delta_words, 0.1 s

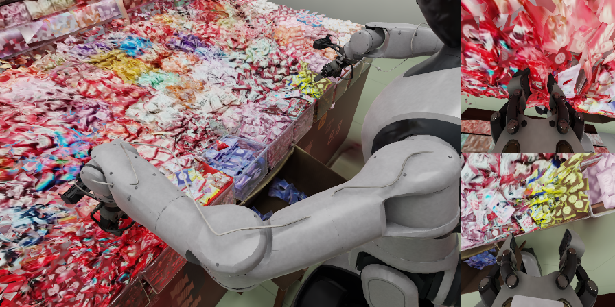R 383 618 1115, -35 82 46, 80 0 60, 90. L -293 675 446, -22 97 10, 40 0 92, 31. Camera 882, 0 69 73, 100 0 0

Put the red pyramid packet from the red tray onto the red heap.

R right 0 tipaway 0 L right 0 tipaway 0 open 15
